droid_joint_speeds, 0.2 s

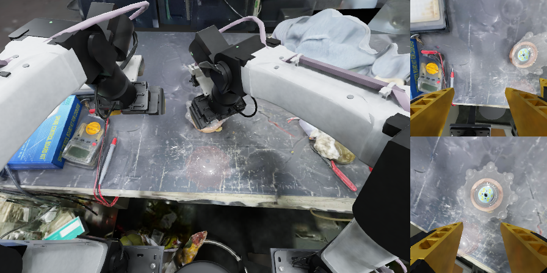R joints 35 106 86 -52 0 5, 342 10 107, 24 18 -95, 50 -87 -3, 61. L joints -9 88 76 -63 -2 -10, 324 189 158, 27 1 -96, 3 -100 0, 84. Camera 35 15 571, 46 3 -89, 2 -100 -2

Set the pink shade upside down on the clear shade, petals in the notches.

[0.11, -1.18, -1.49, 0.89, -0.16, -0.31, 0.22, 0.00, 0.00, 0.00, 0.00, 0.00, 0.00, 0.10]
